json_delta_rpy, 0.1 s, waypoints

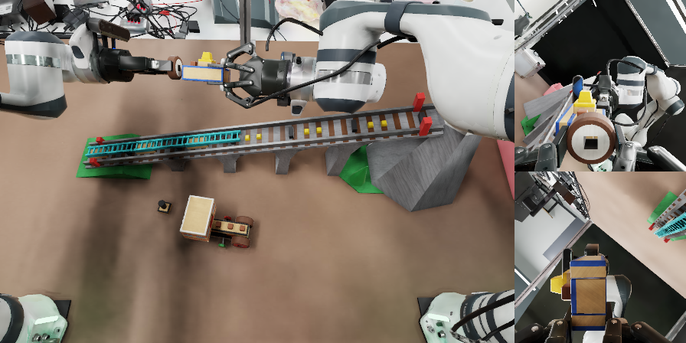R 493 75 337, 20 97 -15, -74 5 -67, 32. L 528 173 323, -14 -98 13, -63 19 76, 52. Camera -1 -5 847, 45 -3 -89, 0 -100 3

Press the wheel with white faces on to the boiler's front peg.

{"right": {"position": {"x": 2.6, "y": -3.3, "z": 2.3}, "rotation": {"roll": 0.2, "pitch": 0.1, "yaw": -0.5}, "grip": 0.00}, "left": {"position": {"x": 6.7, "y": 9.4, "z": -13.4}, "rotation": {"roll": 1.6, "pitch": -1.8, "yaw": -0.8}, "grip": 0.13}}
